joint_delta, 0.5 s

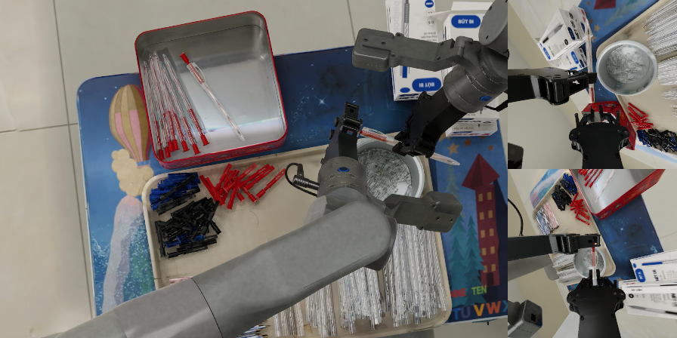R joints 48 42 -85 -70 33 35 53, 338 -165 115, -24 39 -89, 87 -32 -37, 9. L joints -20 4 77 -78 69 46 -48, 363 -84 117, 57 -13 -81, -72 40 -57, 12. Camera 158 52 1198, 15 -2 -99, -11 -99 0

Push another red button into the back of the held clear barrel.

R492492517484520536453491 L503605474375474491461499
